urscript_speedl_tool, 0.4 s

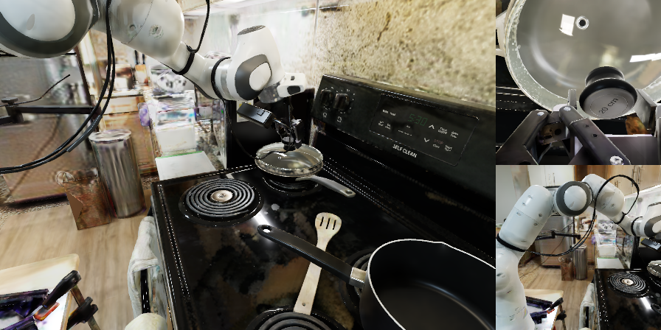R 135 307 785, 37 90 24, -54 0 84, 59. Camera 477, 0 44 90, 100 0 0

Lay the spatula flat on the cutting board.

speedl(in_tool([0.001, -0.001, -0.002, 0.01, 0.00, 0.00]), a=5)
rq_move(42)
